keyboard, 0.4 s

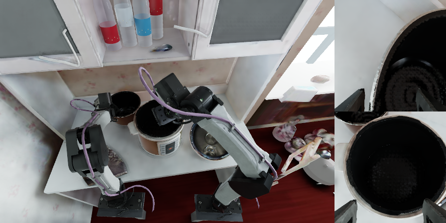R -12 453 367, -31 77 55, 86 -2 52, 59. L -347 683 555, -32 71 63, 67 -30 68, 46. Camera 823, 0 78 63, 100 0 0

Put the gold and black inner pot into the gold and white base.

R> x1 L> f1 x1
